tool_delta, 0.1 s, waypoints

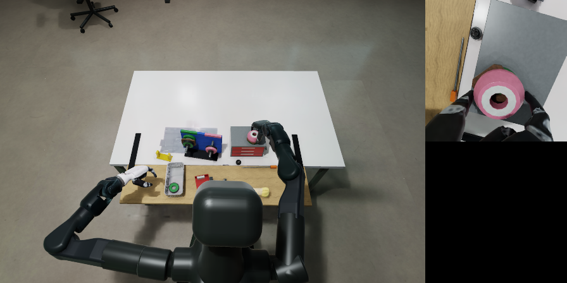R 206 1110 730, -7 100 -6, -25 5 97, 68, tips 8 78 177, 8 163 188, -5 90 119, -23 94 124, -42 95 121. L -294 1084 470, 47 87 -17, 29 4 96, 37, tips -14 107 165, -14 168 173, 1 110 113, 22 112 112, 38 116 113. Camera 1257, -1 85 53, 100 1 0

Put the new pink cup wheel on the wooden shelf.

R512491478498501500454t500500500i500501500l500500500 L500500500500500501505t500501500i500500500l500500500
